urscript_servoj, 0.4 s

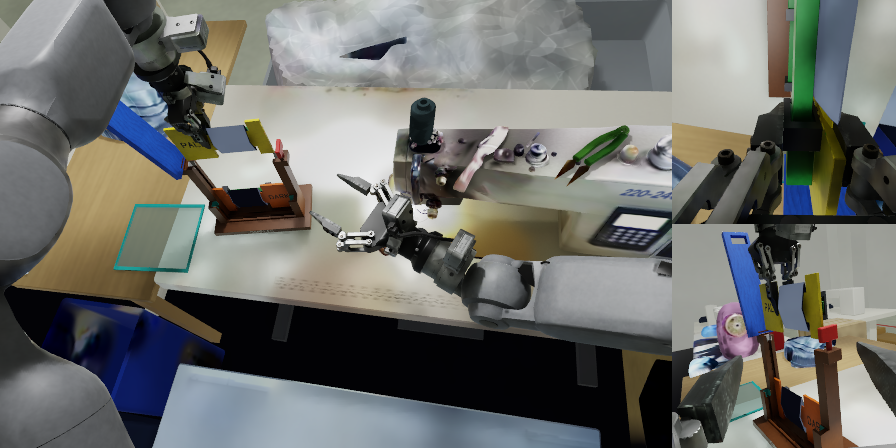R joints -157 -54 92 104 73 36 15, 512 144 248, 49 87 11, 87 -49 -1, 78. L joints 116 70 -47 -44 -65 -1 81, 626 372 259, 0 1 -100, -100 -8 0, 25. Camera 154 -2 870, 44 18 -88, 8 -98 -16
servoj([-2.7388, -0.9382, 1.6022, 1.8088, 1.2735, 0.6330, 0.2631]) # right
rq_move(29) # right
servoj([2.0310, 1.2193, -0.8238, -0.7705, -1.1350, -0.0229, 1.4084]) # left
rq_move(183) # left

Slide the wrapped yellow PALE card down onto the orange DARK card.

servoj([2.0447, 1.2169, -0.8208, -0.7829, -1.1347, -0.0205, 1.3895]) # left
rq_move(255) # left
